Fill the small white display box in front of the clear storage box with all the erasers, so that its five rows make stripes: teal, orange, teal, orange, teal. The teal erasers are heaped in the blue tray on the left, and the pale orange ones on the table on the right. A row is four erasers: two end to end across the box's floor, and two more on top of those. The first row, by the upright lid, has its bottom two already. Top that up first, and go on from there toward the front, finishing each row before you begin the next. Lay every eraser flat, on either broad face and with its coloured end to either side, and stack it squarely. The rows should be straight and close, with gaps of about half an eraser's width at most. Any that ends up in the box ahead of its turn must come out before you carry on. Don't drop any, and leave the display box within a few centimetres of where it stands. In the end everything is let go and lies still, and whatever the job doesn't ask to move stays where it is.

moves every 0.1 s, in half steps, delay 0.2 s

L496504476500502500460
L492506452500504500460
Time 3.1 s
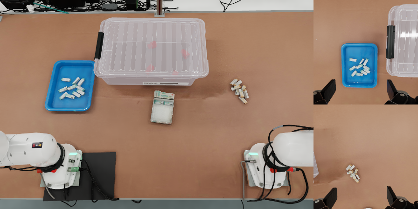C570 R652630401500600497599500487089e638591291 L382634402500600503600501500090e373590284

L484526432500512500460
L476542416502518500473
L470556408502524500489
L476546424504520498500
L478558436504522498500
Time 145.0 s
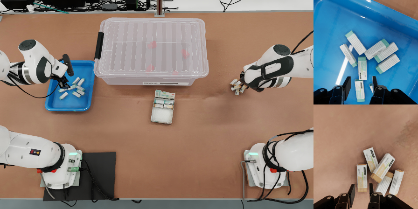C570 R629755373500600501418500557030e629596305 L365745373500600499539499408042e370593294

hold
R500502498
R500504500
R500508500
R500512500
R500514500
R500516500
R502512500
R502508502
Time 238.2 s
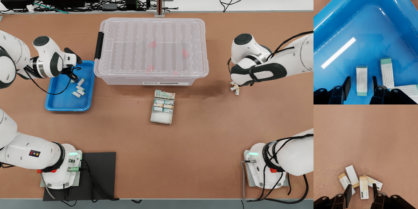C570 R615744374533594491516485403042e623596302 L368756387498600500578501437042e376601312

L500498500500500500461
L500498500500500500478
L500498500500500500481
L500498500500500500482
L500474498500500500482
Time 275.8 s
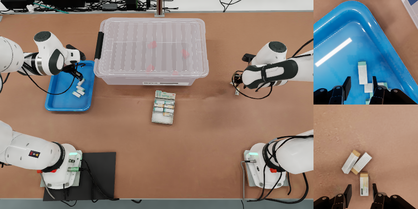C570 R618747370500600499597500474042e630593295 L379745383502600499582498443042e375595301

R500494496
R500494496
R498506490
R496520484
R496528484
R496536486
R496540490
R494542496498502500500
R494542498
R494542500
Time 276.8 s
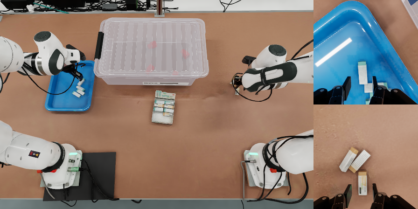C570 R618749368500600500596500474042e629593296 L379745383502600499582498443042e375595301

R494540500498502500500
R494538502
R494536500
R494534498
R494530498
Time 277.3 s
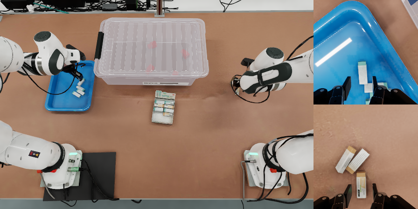C570 R618753367501600500596499473042e628594299 L379745383502600499582498443042e375595301

R494524500
R496522500
R496520502
R496518502
R496518502
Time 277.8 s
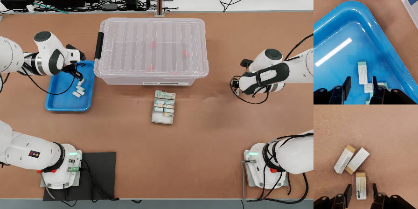C570 R618755367501600500596499472042e627595301 L379745383502600499582498443042e375595301

R500514504
R502508506
R502502506
R502498504
R502496502
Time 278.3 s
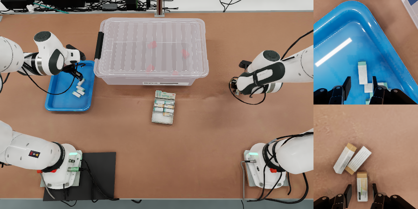C570 R617757367500600499596499473042e625596304 L379745383502600499582498443042e375595301

R500496498
R498496498
R498496496
R498496496
R500496496
R500496498
R500496498
R500496496
R500496496498502500460
R500496496498502500460
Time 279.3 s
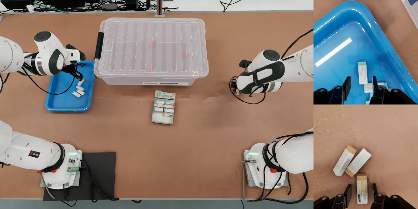C570 R617757368500600499596500473042e625597304 L379745383502600499582498443042e375595301

R500496496498502500461
R500496498500502500477
R500496498500502500481
R500496498500502500482
R500472500500502500482
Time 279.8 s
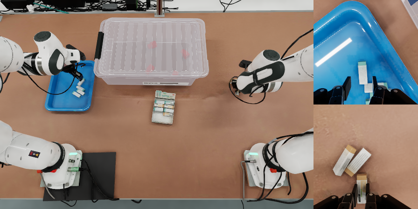C570 R617757367500600499596499473018e626596303 L379745383502600499582498443042e375595301

R500446500
R478410490500496500490
R456382482502488500490
R430396468504482500490
R418424458506478500490
R414456448506476500490
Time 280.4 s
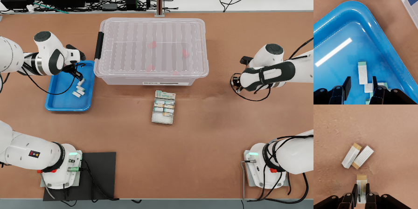C570 R614747367500600497597499475018e629593295 L379745383502600499582498443042e375595301

R434482454504480498490
R436492458502478496490
R434490460502476496490
R424486460504474498490
R434486468504480498490
